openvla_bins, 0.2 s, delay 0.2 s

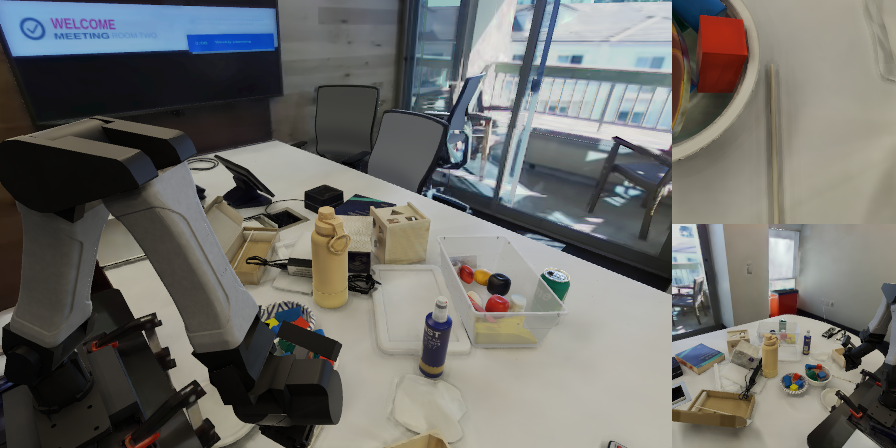R -56 328 567, 29 48 83, 88 21 -43, 27. Camera 633, -1 -89 -46

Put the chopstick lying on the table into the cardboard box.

133 131 143 128 126 127 95
